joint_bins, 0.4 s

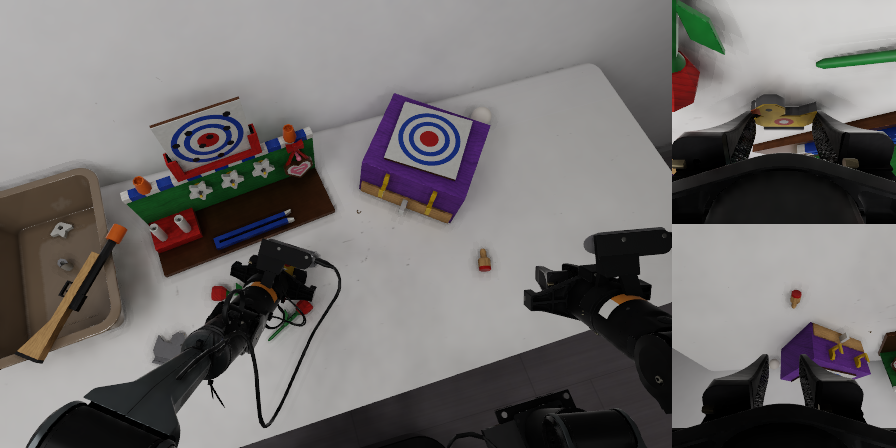R joints -13 41 -30 0 45 -1, 199 -342 199, 58 -14 -80, 21 98 -2, 30. L joints -35 122 -58 0 -12 -3, 383 9 18, 55 -39 -74, 58 82 0, 50. Camera 130 -7 767, 37 -11 -92, -30 -96 0

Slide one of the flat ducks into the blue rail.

128 128 128 128 128 128 76 125 113 110 149 176 139 100
